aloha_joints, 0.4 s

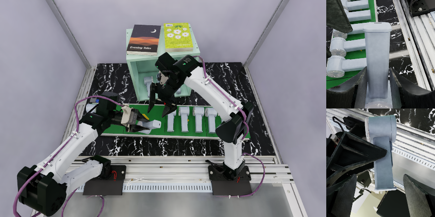R joints 44 115 127 -86 -28 46, 212 48 268, -16 51 -84, -2 -86 -51, 66. L joints -20 58 40 -25 71 52, 170 84 217, -9 -97 -22, -97 13 -19, 30. Camera -117 8 853, 51 1 -86, 1 -100 -1
[-0.350, 1.008, 0.704, -0.444, 1.233, 0.916, 0.34, 0.762, 2.013, 2.212, -1.497, -0.497, 0.799, 0.76]

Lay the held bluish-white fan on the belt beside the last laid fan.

[-0.356, 0.998, 0.700, -0.431, 1.253, 0.904, 0.00, 0.762, 2.013, 2.212, -1.497, -0.497, 0.799, 0.77]
